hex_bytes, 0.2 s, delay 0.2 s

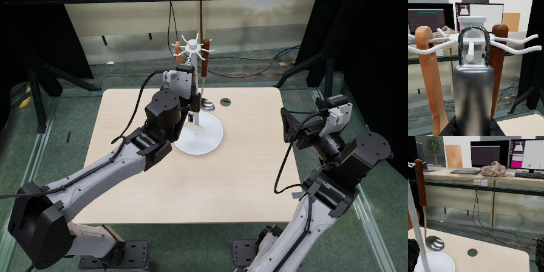R 231 476 375, -33 1 95, 95 1 33, 93. L -43 500 499, 23 3 97, 97 1 -23, 21. Camera 861, 0 85 53, 100 1 0

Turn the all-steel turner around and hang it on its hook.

8008008008008008000008077FC7F6800800800FFF
